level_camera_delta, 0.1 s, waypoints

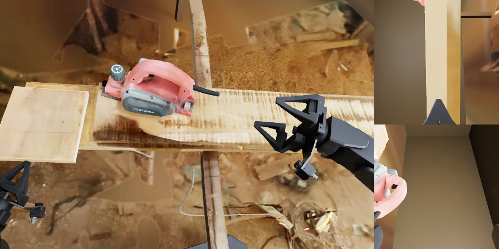R 230 441 272, -94 -5 33, 5 -100 -2, 99. L -320 685 222, 31 1 95, 0 100 -1, 0. Camera 694, 12 87 47, 99 -13 0

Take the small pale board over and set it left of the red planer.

R500500500499501499501 L497494531500499499500
